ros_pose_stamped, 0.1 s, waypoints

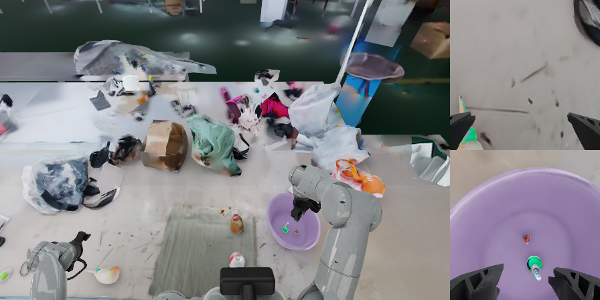R 416 -291 185, -15 -15 -98, -72 69 0, 44. L 265 646 183, 42 21 -88, 88 -33 34, 78. Camera -76 46 1174, 67 1 -74, 0 -100 0
right_pose: {position: {x: 0.4159, y: -0.2907, z: 0.1850}, orientation: {x: 0.390, y: -0.915, z: 0.043, w: 0.098}}
right_gripper: {position: 0.0437}
left_pose: {position: {x: 0.2647, y: 0.6461, z: 0.1834}, orientation: {x: 0.779, y: 0.579, z: 0.237, w: 0.043}}
left_gripper: {position: 0.0782}

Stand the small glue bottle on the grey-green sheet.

right_pose: {position: {x: 0.4156, y: -0.2913, z: 0.1841}, orientation: {x: 0.391, y: -0.914, z: 0.042, w: 0.099}}
right_gripper: {position: 0.0441}
left_pose: {position: {x: 0.2120, y: 0.6446, z: 0.1504}, orientation: {x: 0.749, y: 0.636, z: 0.154, w: 0.106}}
left_gripper: {position: 0.0788}
